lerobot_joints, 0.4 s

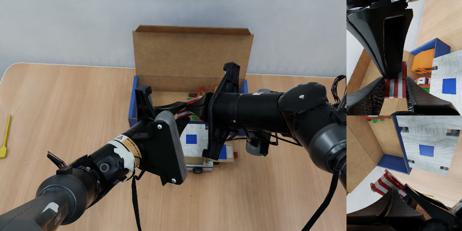R joints 3 80 -46 61 43 58, 312 7 169, 43 63 -64, -89 20 -40, 0. L joints 2 77 -17 55 -50 30, 308 32 159, 76 -59 -27, -49 -25 -83, 27. Camera -30 23 655, 56 4 -83, 7 -100 0
{"right_j1.pos": 2.7, "right_j2.pos": 79.6, "right_j3.pos": -45.8, "right_j4.pos": 61.3, "right_j5.pos": 42.8, "right_j6.pos": 57.5, "right_grip.pos": 0, "left_j1.pos": 1.6, "left_j2.pos": 77.4, "left_j3.pos": -17.4, "left_j4.pos": 54.9, "left_j5.pos": -50.3, "left_j6.pos": 30.5, "left_grip.pos": 27}

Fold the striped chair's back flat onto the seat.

{"right_j1.pos": 1.1, "right_j2.pos": 78.0, "right_j3.pos": -45.7, "right_j4.pos": 60.2, "right_j5.pos": 45.4, "right_j6.pos": 58.1, "right_grip.pos": 0, "left_j1.pos": 1.6, "left_j2.pos": 77.4, "left_j3.pos": -17.5, "left_j4.pos": 54.9, "left_j5.pos": -50.4, "left_j6.pos": 30.5, "left_grip.pos": 0}
